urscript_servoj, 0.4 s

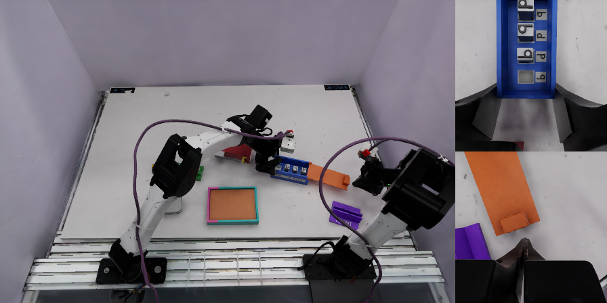R joints -45 98 55 -54 -49 -97, 256 -411 51, 48 58 -66, 76 -65 -3, 0. L joints -44 141 118 -37 42 49, 340 -154 42, -20 -73 -65, -97 26 1, 66. Camera -172 7 881, 56 1 -83, -2 -100 -2
servoj([-0.7819, 1.7040, 0.9524, -0.9338, -0.8565, -1.6847]) # right
rq_move(255) # right
servoj([-0.7632, 2.4687, 2.0519, -0.6458, 0.7300, 0.8607]) # left
rq_move(55) # left

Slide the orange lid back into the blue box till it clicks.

servoj([-0.7801, 1.7072, 0.9563, -0.9393, -0.8497, -1.6857]) # right
servoj([-0.7599, 2.4552, 2.0148, -0.5951, 0.7330, 0.8632]) # left
rq_move(178) # left
